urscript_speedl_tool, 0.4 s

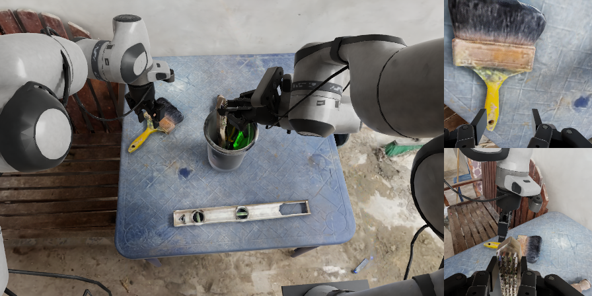R 43 728 459, -79 50 35, 46 9 89, 30. L -200 912 511, 3 95 -31, 87 -18 -47, 57. Camera 1005, 4 91 42, 100 -5 0

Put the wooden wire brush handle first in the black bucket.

speedl(in_tool([-0.031, 0.003, 0.017, 0.00, 0.00, 0.00]), a=5) # right
rq_move(255) # right
speedl(in_tool([0.002, -0.015, 0.033, 0.17, 0.00, 0.09]), a=5) # left
rq_move(92) # left
